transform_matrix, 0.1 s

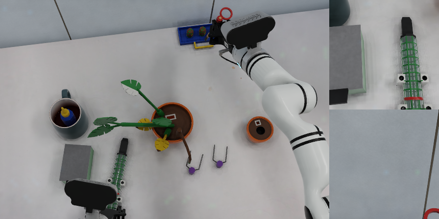R 630 -161 171, 84 23 -50, 26 -97 -1, 5. L 246 136 21, 37 -10 -92, -27 -96 0, 34. Camera 102 23 1030, 35 -4 -94, -11 -99 0
right matrix: 0.484 0.259 0.836 0.630 0.124 -0.966 0.227 -0.161 0.866 -0.006 -0.500 0.171; gripper: 0.005
left matrix: 0.888 -0.271 0.371 0.246 -0.251 -0.962 -0.103 0.136 0.385 -0.002 -0.923 0.021; gripper: 0.034

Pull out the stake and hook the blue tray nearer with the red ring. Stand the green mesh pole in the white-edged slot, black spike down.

right matrix: 0.483 0.257 0.837 0.630 0.120 -0.966 0.227 -0.157 0.867 -0.009 -0.498 0.170; gripper: 0.000
left matrix: 0.826 -0.263 0.498 0.242 -0.221 -0.965 -0.142 0.135 0.518 0.007 -0.855 0.021; gripper: 0.036
